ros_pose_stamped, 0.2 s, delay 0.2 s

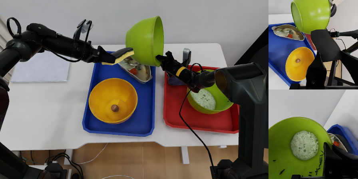R 515 -109 171, 77 58 -28, -21 -19 -96, 6. L 379 103 349, 6 -82 -57, -51 -51 69, 55. Camera 7 17 849, 45 -1 -89, -1 -100 0
right_pose: {position: {x: 0.5152, y: -0.1089, z: 0.1712}, orientation: {x: -0.721, y: 0.349, z: -0.274, w: 0.532}}
right_gripper: {position: 0.0057}
left_pose: {position: {x: 0.3795, y: 0.1029, z: 0.3485}, orientation: {x: 0.857, y: -0.218, z: 0.149, w: 0.442}}
left_gripper: {position: 0.0548}

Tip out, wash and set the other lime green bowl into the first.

right_pose: {position: {x: 0.5191, y: -0.0879, z: 0.1646}, orientation: {x: -0.675, y: 0.365, z: -0.211, w: 0.606}}
right_gripper: {position: 0.0000}
left_pose: {position: {x: 0.4297, y: 0.1323, z: 0.3072}, orientation: {x: 0.833, y: -0.309, z: 0.286, w: 0.360}}
left_gripper: {position: 0.0179}
